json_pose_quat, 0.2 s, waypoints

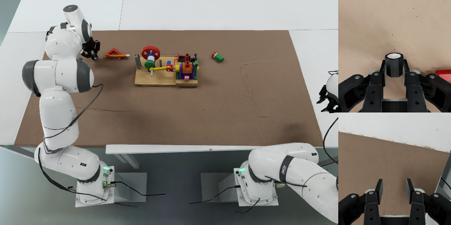R 268 -707 143, 0 -1 -100, -99 -17 0, 42. L 674 486 32, 0 1 -100, 71 -70 -1, 26. Camera -179 1 1049, 42 2 -91, 0 -100 -2
{"right": {"position": [0.268, -0.707, 0.143], "rotation": [0.003, 0.764, -0.645, 0.003], "gripper": 0.042}, "left": {"position": [0.674, 0.486, 0.032], "rotation": [0.007, -0.922, -0.387, 0.000], "gripper": 0.026}}

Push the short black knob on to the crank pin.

{"right": {"position": [0.268, -0.708, 0.143], "rotation": [0.001, 0.765, -0.644, 0.006]}, "left": {"position": [0.649, 0.452, 0.064], "rotation": [0.000, -0.920, -0.393, -0.001], "gripper": 0.000}}
